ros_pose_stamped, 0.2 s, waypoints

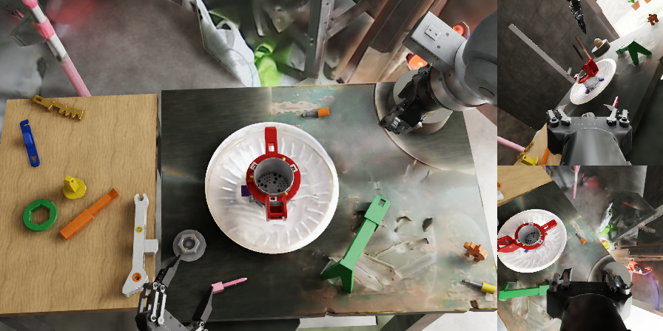R 580 -116 177, 33 22 -92, 84 -52 17, 53. L 331 161 70, 92 -30 -25, -39 -62 -68, 76. Camera 92 60 959, 43 4 -90, 8 -100 0
right_pose: {position: {x: 0.5803, y: -0.1163, z: 0.1766}, orientation: {x: -0.847, y: -0.492, z: -0.200, w: 0.013}}
right_gripper: {position: 0.0535}
left_pose: {position: {x: 0.3310, y: 0.1611, z: 0.0702}, orientation: {x: -0.676, y: 0.412, z: -0.595, w: 0.143}}
left_gripper: {position: 0.0763}

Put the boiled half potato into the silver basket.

right_pose: {position: {x: 0.6081, y: -0.1471, z: 0.1684}, orientation: {x: -0.839, y: -0.512, z: -0.183, w: 0.015}}
right_gripper: {position: 0.0539}
left_pose: {position: {x: 0.3311, y: 0.1611, z: 0.0703}, orientation: {x: -0.675, y: 0.412, z: -0.594, w: 0.143}}
left_gripper: {position: 0.0757}
